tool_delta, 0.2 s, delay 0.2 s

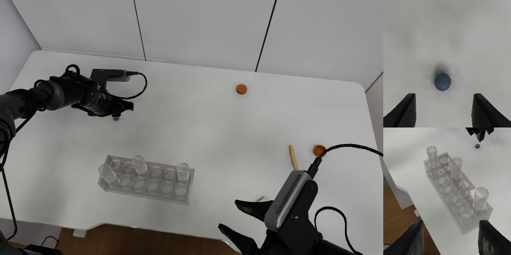R 69 455 92, -69 52 50, 61 3 80, 41. L -239 683 446, 2 94 34, 100 -1 -5, 41. Camera 749, 0 87 50, 100 0 0

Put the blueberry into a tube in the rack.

R500500500500500500501 L497498526500500500483
